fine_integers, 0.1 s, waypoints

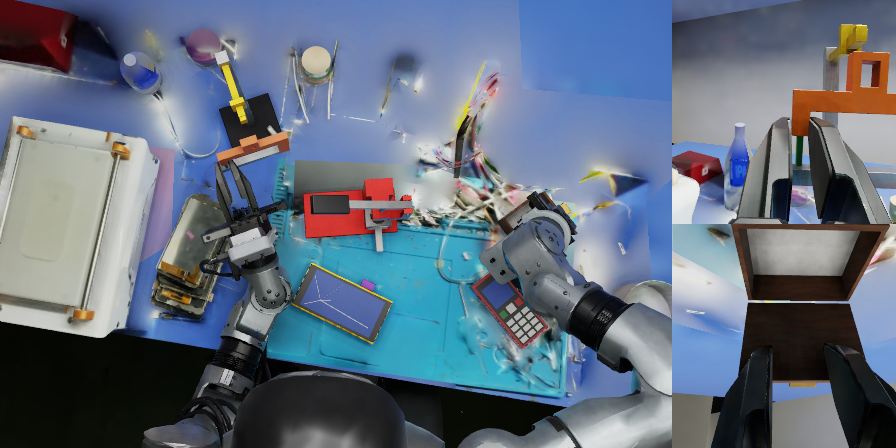R 287 -290 85, 34 -45 -83, 79 61 -1, 27. L 321 146 169, 84 31 45, 36 -93 -2, 10. Camera 159 8 873, 14 0 -99, 4 -100 1
28701,-28968,8478,11311,23206,-3573,2716,32148,14603,16898,-14775,-2435,-23882,965

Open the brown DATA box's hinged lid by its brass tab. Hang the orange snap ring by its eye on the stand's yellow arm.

29350,-29241,9135,11226,23104,-3373,2864,31999,14012,17278,-14733,-2569,-24191,0
